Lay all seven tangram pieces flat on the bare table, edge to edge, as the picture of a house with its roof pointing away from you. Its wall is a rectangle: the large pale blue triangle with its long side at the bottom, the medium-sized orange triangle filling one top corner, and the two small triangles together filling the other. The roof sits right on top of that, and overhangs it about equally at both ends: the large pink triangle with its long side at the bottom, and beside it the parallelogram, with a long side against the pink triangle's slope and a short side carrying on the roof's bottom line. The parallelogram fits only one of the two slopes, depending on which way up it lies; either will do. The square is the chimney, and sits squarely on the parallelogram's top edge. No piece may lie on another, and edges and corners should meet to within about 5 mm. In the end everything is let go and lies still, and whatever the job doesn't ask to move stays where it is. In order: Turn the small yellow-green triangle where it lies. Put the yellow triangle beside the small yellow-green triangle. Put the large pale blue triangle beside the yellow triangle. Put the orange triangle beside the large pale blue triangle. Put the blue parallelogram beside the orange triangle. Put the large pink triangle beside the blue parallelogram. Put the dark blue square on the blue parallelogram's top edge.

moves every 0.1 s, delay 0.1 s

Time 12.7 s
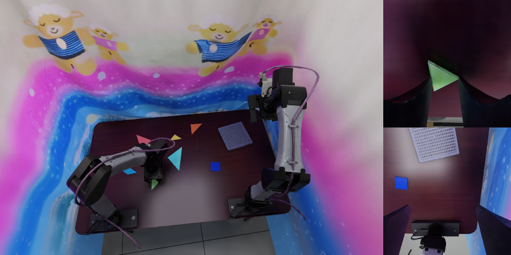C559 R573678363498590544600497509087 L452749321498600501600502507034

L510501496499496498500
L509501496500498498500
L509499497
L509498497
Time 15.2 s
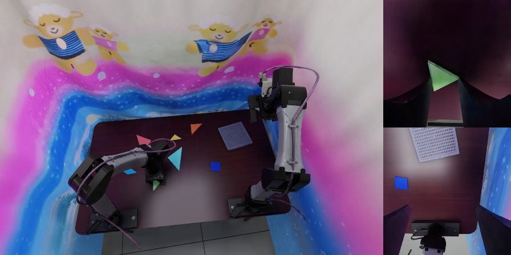C559 R573678363498590544600497509087 L453750320498600501599502511034

L506498495
L506498495
L506498495
L506498495
L506498495
L506498495
L504498497
L503498498
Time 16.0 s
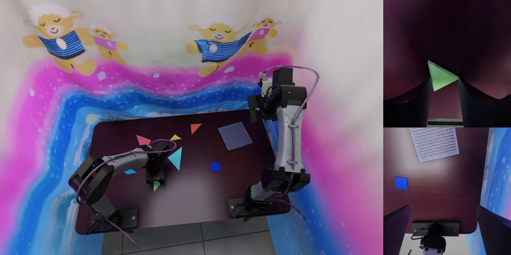C559 R573678363498590544600497509087 L454750319499600500599501511034

L503498499
L502498500
L502498499
L502498500
L502498500
L502498500
L502498500
L502498500
L502498500
L502498500
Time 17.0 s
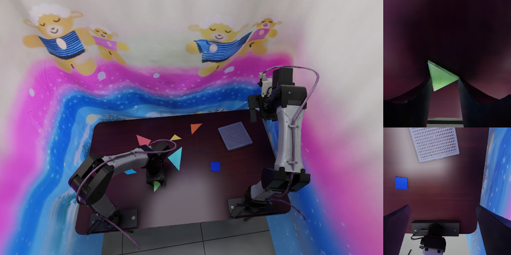C559 R573678363498590544600497509087 L454750319500600499599500511034

L501498501
L501498501
L501498501
L501498501501500500514
L501498501501500500507
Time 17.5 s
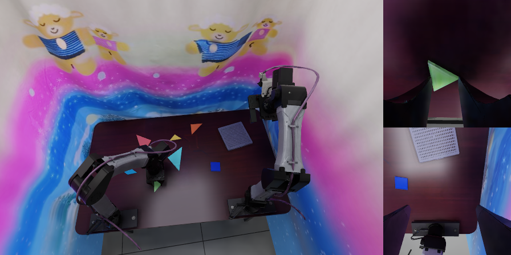C559 R573678363498590544600497509087 L454750319500600499599500511036

L500498502
L500498502
L500498502
L500498502
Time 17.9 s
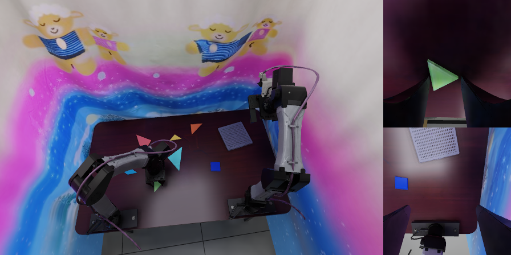C559 R573678363498590544600497509087 L455750318500600499599500511041

L500498502
L505487508505500496500
L510475514509500493500
L512468518509504492500
L513464520507508494500
L516468529505515494510
L519471536504521494510
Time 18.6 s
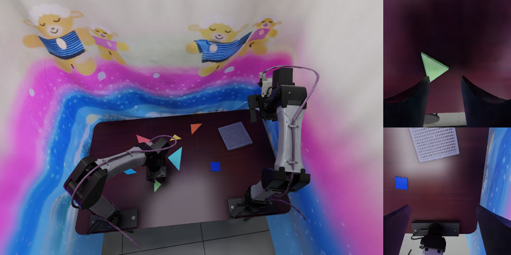C559 R573678363498590544600497509087 L458743322505600505600494507043

L520479541503526494506
L517487543503527495500
L509492531502521496500
L508494532502521496500
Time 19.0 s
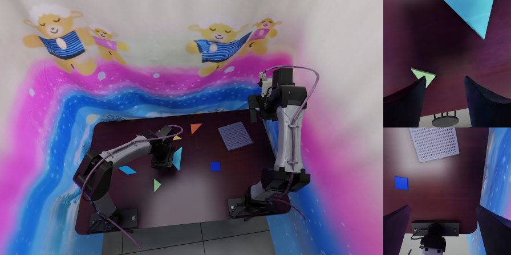C559 R573678363498590544600497509087 L465738334512599506598489484050

L510495537503522496500
L508496533503518496500
L507496534503519496500
L508495539504521496500
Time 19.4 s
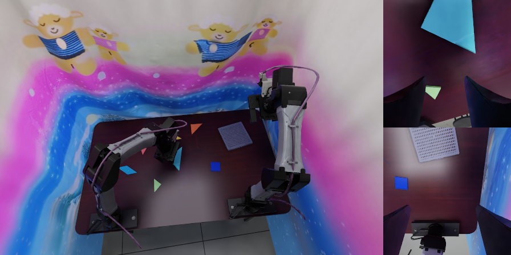C559 R573678363498590544600497509087 L468737343516599505593487466050

L507496536504518496500
L505498536504519496500
L506497540504521495500
L506497538504518495500
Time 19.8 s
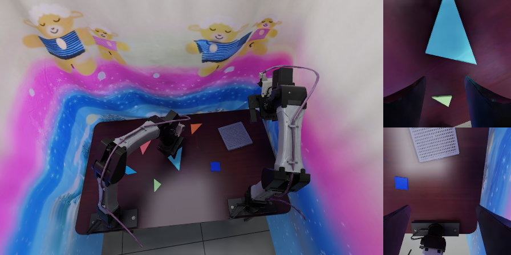C559 R573678363498590544600497509087 L471737354520598504585485450050

L504497539505519495500
L505496542505521495500
L504497539505518495500
L503498541506519495500
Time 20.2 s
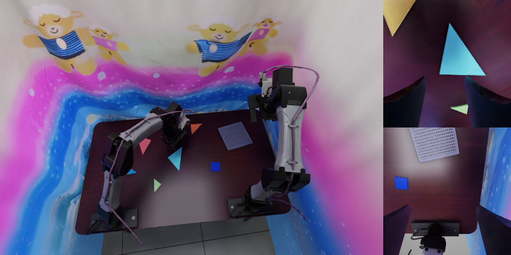C559 R573678363498590544600497509087 L473737366524597504574484435050

L502497543507521495500
L502497539507519495500
L500502534507520496500
L500506530507523497500
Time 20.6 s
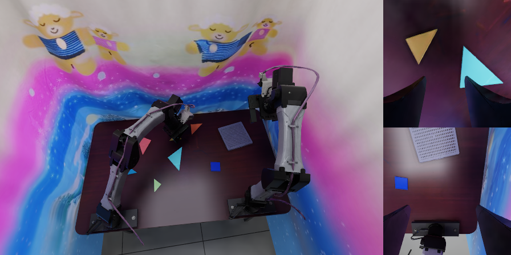C559 R573678363498590544600497509087 L475737377529596504561486422050

L500513524508525498500
L498518518508525499500
L498515513506520499500
L497516508504518500500
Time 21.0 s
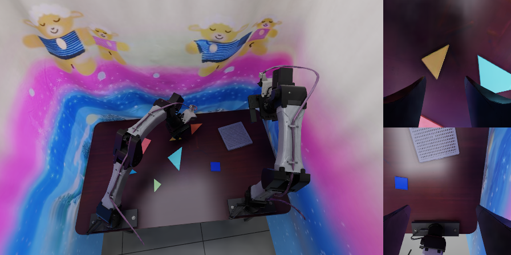C559 R573678363498590544600497509087 L477740384531595505541492409050

L497519506504517500500
L497519506503516500500
L497516503502514501500
L498513504502513500500
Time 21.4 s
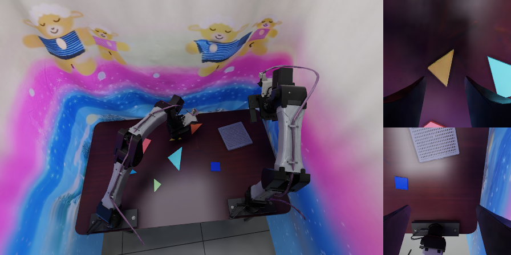C559 R573678363498590544600497509087 L477744386531595505527496404050

L499514504502512500500
L499514503502510500500
L499514502500507500500
L498513501499505500500
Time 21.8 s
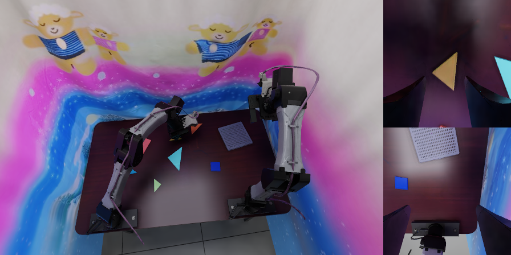C559 R573678363498590544600497509087 L477746388531595505518500402050

L498510501499503500500
L498508501
L498507501
L498507501
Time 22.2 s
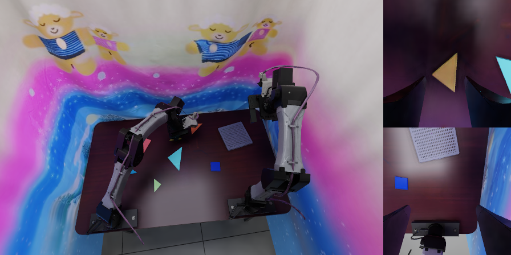C559 R573678363498590544600497509087 L477747388531595505516500401050

L498507501
L498507501
L498507501
L499507500
L500504500
hold
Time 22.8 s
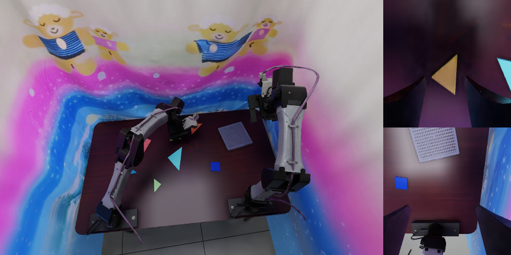C559 R573678363498590544600497509087 L477748388531595504514499401050

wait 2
L499503501
L497506502500500501500
L497506502
L496506502
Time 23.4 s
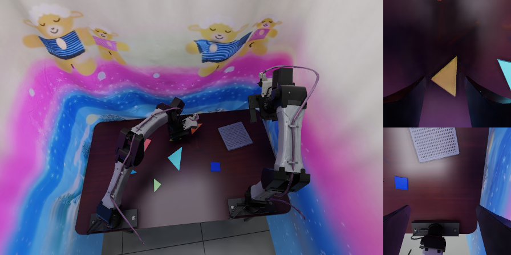C559 R573678363498590544600497509087 L477749388531595503514499401050

L496503502
L496502501
L496502501
L496501501
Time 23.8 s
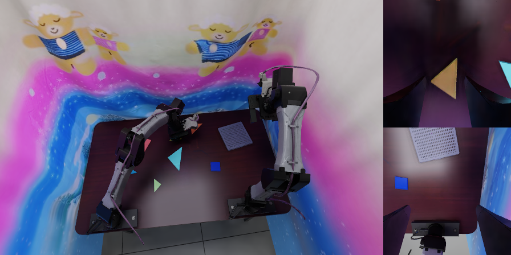C559 R573678363498590544600497509087 L477750388531595503513499401050

L496501502
L496501501
L496501502
L496501502
L496501501
L496501501
L496501501
L496501501
L496501501
L496498502
L497495503502499501500
L497497502
L496499502501499501500
L496500502
L496500501
L496500501
L496501501
L496500501
L496500501
L496500501
L496500501
L496500501
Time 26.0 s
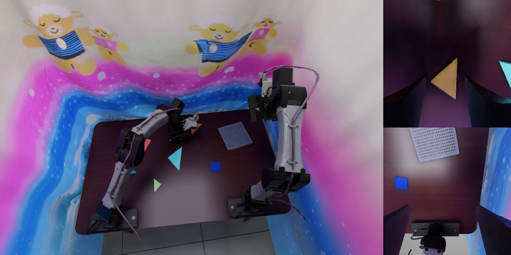C559 R573678363498590544600497509087 L477750388531595503513499401050

L496500501
L496500501
L496500501
L496500501
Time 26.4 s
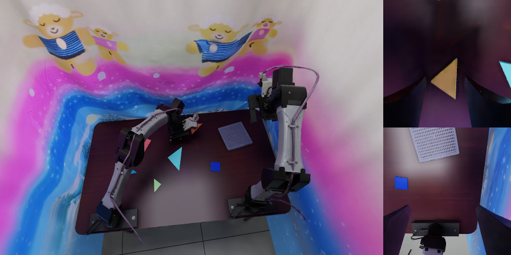C559 R573678363498590544600497509087 L477750388531595504513499401050

L496500501
L497500501
L497500501
L497500501
L498500501
L498500501
L497500501
L498500501
L498500501
L497500501
L497500501
L498498501
L498495502
L498497502
L497498502
L497499502500499501500
L497500501
L496500501
L496500501
L496500501
L496500501
L496500501
L497500501
L497500502
L497500502
L497499503
L497499503
L498500502
L500499502
L502499501
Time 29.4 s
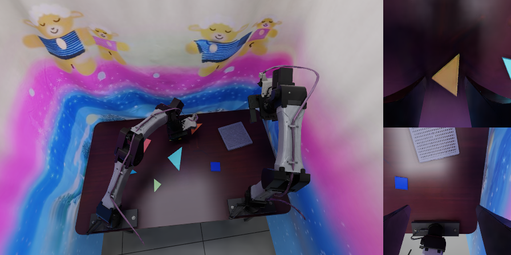C559 R573678363498590544600497509087 L475750388530595504514500401050

L503499500
L503499500
L503500500500500500495
L503500500500500500495
L503499501500500500492
L504499501500501500492
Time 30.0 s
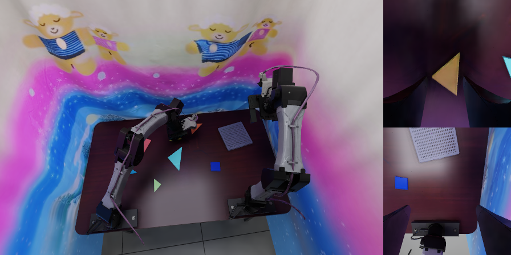C559 R573678363498590544600497509087 L475750388529596504515500401045

L505499501501501499492
L506499502501501499492
L506499502501501498492
L507499502501501498492
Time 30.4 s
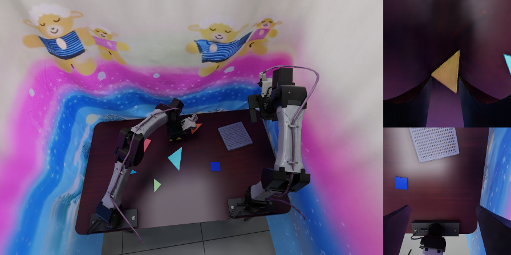C559 R573678363498590544600497509087 L474750388527596504515500401033

L507499502500501498492
L507499501500501498492
L507499502501501498492
L508499502501501497495
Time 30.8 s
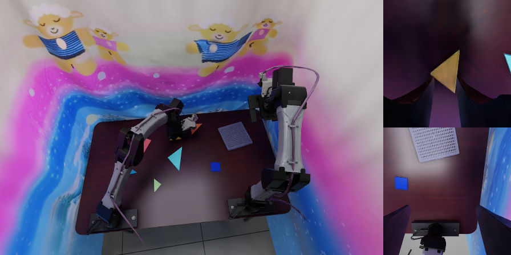C559 R573678363498590544600497509087 L474750388527596504515500401028

L508499502500501498495
L503488497500504498506
L500477494499508498500
L492469485497515498500
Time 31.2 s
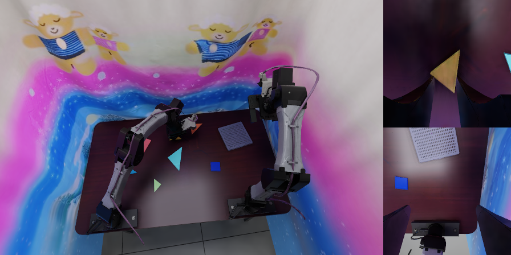C559 R573678363498590544600497509087 L473750387526596503514499401028

L487462479497520496500
L489459478499524492506
L492458476499526489500
L500500500500500500500
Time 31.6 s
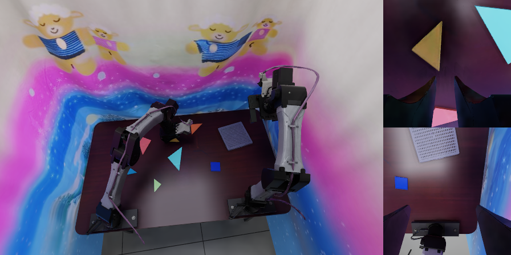C559 R573678363498590544600497509087 L464745379521597489499489401022

L500500500500500500514
L502502500
L504495497500501498494
L506493499501501497492
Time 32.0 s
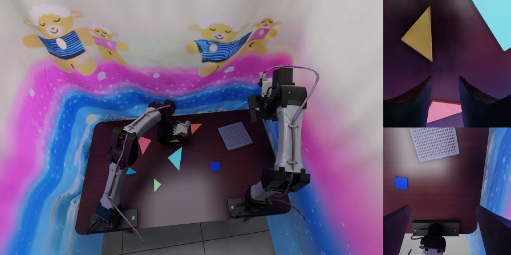C559 R573678363498590544600497509087 L461746378519597487498487401032

L505495499501501498492
L503497501501500499500
L502498501
L503497501
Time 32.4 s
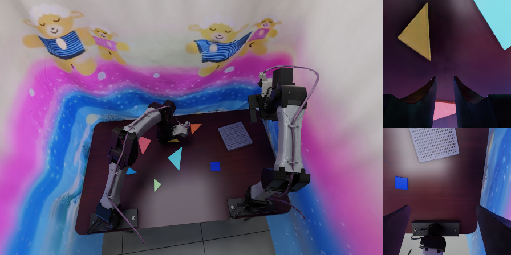C559 R573678363498590544600497509087 L460746378517598487498487401022

L505496500
L507495501
L508495500
L508495500
L508495500
L508494501
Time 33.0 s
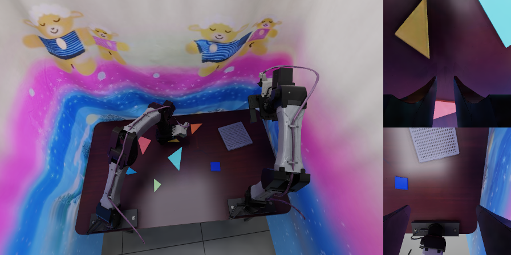C559 R573678363498590544600497509087 L459747378516598486499486401022

L508494501
L508494501
L508494501
L508494501
L508494501
L508494501
L508495501
L508495501
L507495500
L507495500
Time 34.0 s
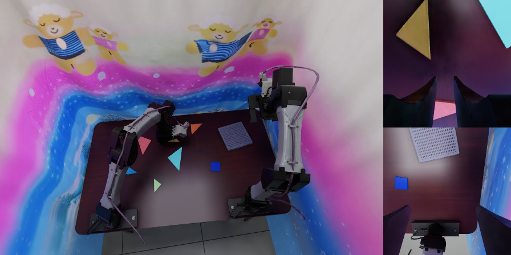C559 R573678363498590544600497509087 L459747378517598487499487401022

L506486499500497499530
L506478498499492500530
L506473499499485500516
L505473500499479501500
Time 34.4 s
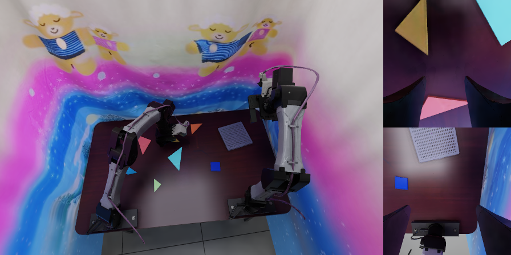C559 R573678363498590544600497509087 L459744377516598486503485401051

L504479497498474503500
L504483497499472503500
L503489497498471504500
L501491497498471505500
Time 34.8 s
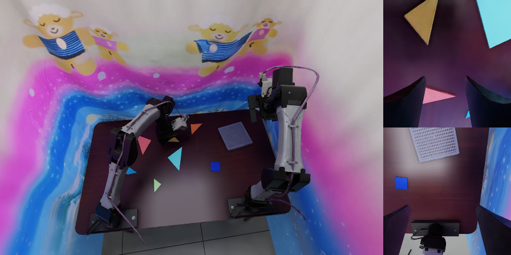C559 R573678363498590544600497509087 L460739376517598487526483405051

L501491498499470505500
L501493498498470505500
L501494498498469505500
L501494500499469505500
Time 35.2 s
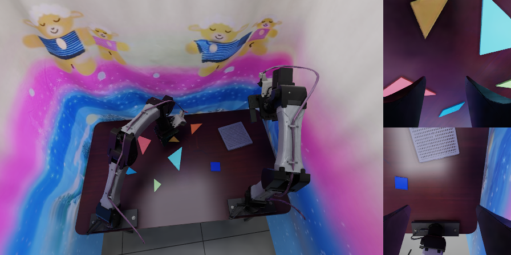C559 R573678363498590544600497509087 L460738373516598489552482417051

L501494501499469506500
L500494501499469506500
L501495502500469506500
L501496503500469506500
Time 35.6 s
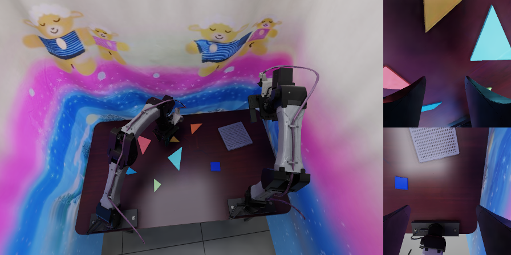C559 R573678363498590544600497509087 L461737371514599490574483435051

L501496503499469505500
L501496504499469505500
L501496505500469505500
L502496506500469505500
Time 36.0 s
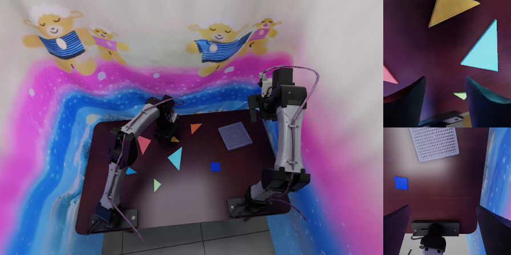C559 R573678363498590544600497509087 L462737370512599491590485460051

L502497506500469505500
L502497507500468505500
L502497509501468505500
L502498510501468505500
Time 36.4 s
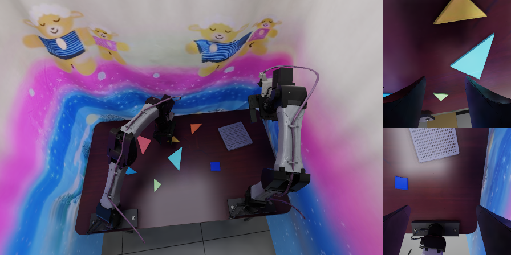C559 R573678363498590544600497509087 L464736369511599492599489488051

L502498510501469505500
L502498511502469505500
L502498513502469505500
L502498513502468505500
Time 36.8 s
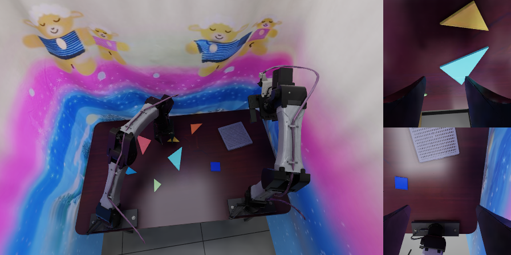C559 R573678363498590544600497509087 L466736369508599494598493517051

L501498514502468505500
L501499515502468505500
L500499516503468505500
L500499516502468505500
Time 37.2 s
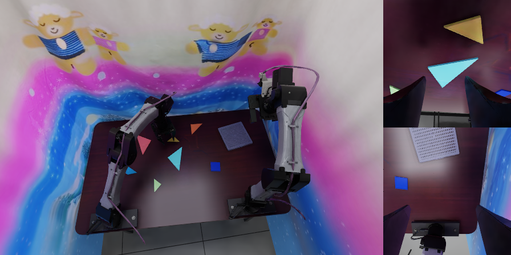C559 R573678363498590544600497509087 L468736370506600495590497544051

L499500517502468504500
L499500517503469504500
L498501517502469505500
L498501516502469505500
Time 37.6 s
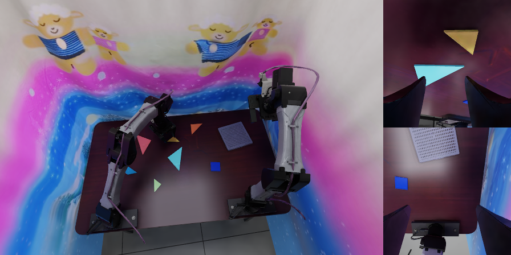C559 R573678363498590544600497509087 L470736373504600497573499568051

L499505516502468504500
L499510515501468504500
L500517514501468504500
L500523510499471504500
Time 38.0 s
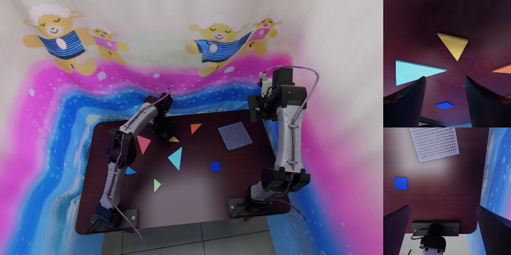C559 R573678363498590544600497509087 L472736377504600501550498587051

L498523506498477504500
L499522505498479504500
L499523504498481504500
L499523503498482504500
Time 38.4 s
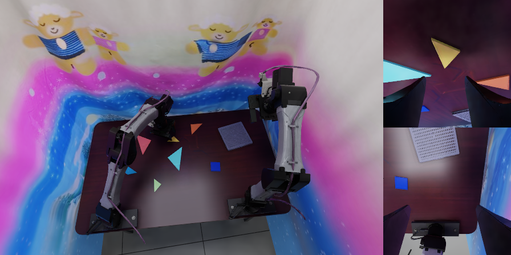C559 R573678363498590544600497509087 L473740380504600502529497596051

L499522501497485504500
L499521501497487504500
L499521501498487504500
L499521500498489504500
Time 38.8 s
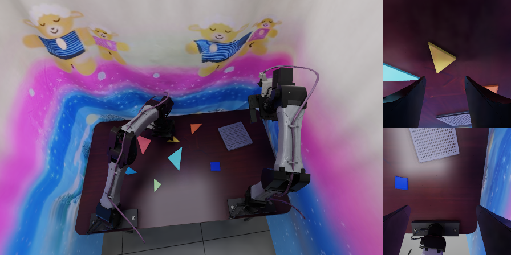C559 R573678363498590544600497509087 L474742382503600502514498599051

L498519498498492504500
L499517498498496504500
L498516497498498504500
L499514497498499504500
